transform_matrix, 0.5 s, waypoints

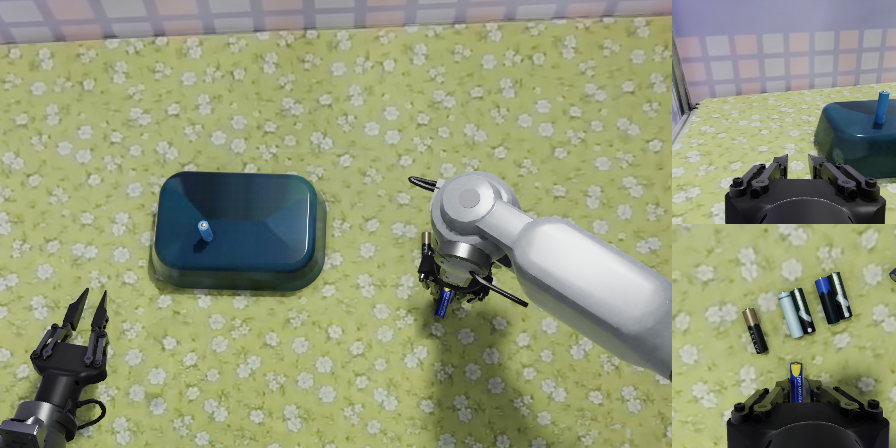R 432 -215 13, -3 1 -100, -39 -92 0, 19. L 452 247 71, 92 -21 -34, -22 -97 0, 25. Camera 150 -45 1223, 31 -2 -95, -7 -100 0
right matrix: 0.920 -0.390 -0.033 0.432 -0.390 -0.921 0.012 -0.215 -0.035 0.002 -0.999 0.013; gripper: 0.019
left matrix: 0.336 -0.223 0.915 0.452 -0.077 -0.975 -0.209 0.247 0.939 0.000 -0.344 0.071; gripper: 0.025

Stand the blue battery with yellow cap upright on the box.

right matrix: 0.918 -0.395 -0.028 0.432 -0.395 -0.919 0.017 -0.215 -0.032 -0.004 -0.999 0.027; gripper: 0.000
left matrix: 0.334 -0.222 0.916 0.452 -0.078 -0.975 -0.208 0.247 0.939 -0.002 -0.343 0.071
